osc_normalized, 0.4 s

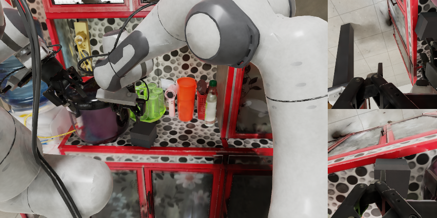R 471 184 167, 9 -3 -100, 26 97 -1, 61. L 371 321 305, 4 -49 -87, 96 -22 17, 66. Camera -317 -1 714, 84 6 -53, 5 -100 -3

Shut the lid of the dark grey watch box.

[0.008, -0.004, -0.009, -0.001, 0.001, -0.004, -0.45, 0.000, 0.000, 0.000, 0.000, 0.000, 0.000, -0.49]
